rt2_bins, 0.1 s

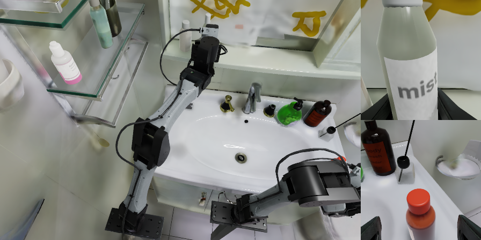R 121 -603 115, 80 -55 -24, -57 -82 -6, 69. L 558 -110 393, 99 -14 -7, -14 -99 -3, 35. Camera -144 29 881, 57 -3 -82, -7 -100 -1

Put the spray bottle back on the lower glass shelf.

0 128 129 133 127 128 128 73 121 135 136 128 128 133 193
